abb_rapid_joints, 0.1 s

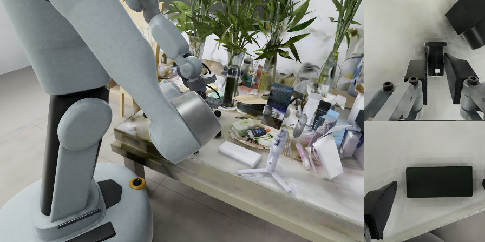R joints -36 53 -48 102 89 -21 60, 352 -81 16, 37 7 -93, 17 -99 0, 86. L joints -13 -75 99 -70 -88 20 -2, 509 -4 17, 20 -33 -92, -85 -52 0, 19. Camera -49 -720 631, 41 73 -54, 87 -49 0
T_ROB_R: MoveAbsJ [-36.3,52.6,-48.2,102.1,89.4,-21.2,59.5], vmax, fine, tool0;
T_ROB_R: g_MoveTo 86.2;
T_ROB_L: MoveAbsJ [-13.2,-74.8,99.3,-70.0,-88.3,20.1,-1.9], vmax, fine, tool0;
T_ROB_L: g_MoveTo 19.5;

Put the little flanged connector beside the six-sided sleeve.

T_ROB_R: g_MoveTo 81.7;
T_ROB_L: MoveAbsJ [-13.3,-74.9,99.4,-70.0,-88.2,20.1,-1.8], vmax, fine, tool0;
T_ROB_L: g_MoveTo 0.0;
